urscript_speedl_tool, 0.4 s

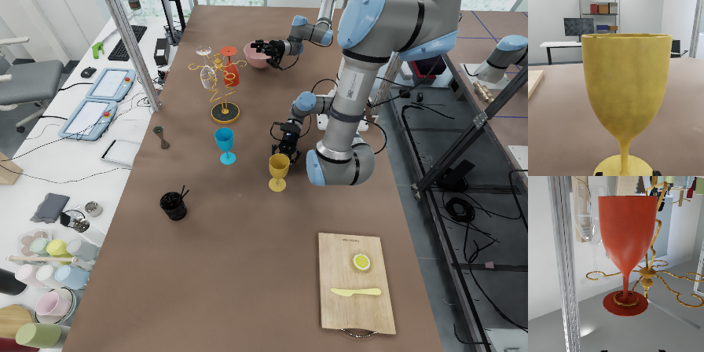R -38 754 1274, -75 -33 -57, 60 1 -80, 46. L 84 968 701, -29 34 -90, -95 0 30, 45. Camera 1021, 1 83 56, 100 -1 0

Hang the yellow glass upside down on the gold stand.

speedl(in_tool([0.000, 0.000, 0.000, 0.00, 0.00, 0.00]), a=5) # right
rq_move(121) # right
speedl(in_tool([-0.004, -0.002, 0.051, 0.00, 0.00, 0.00]), a=5) # left
rq_move(121) # left
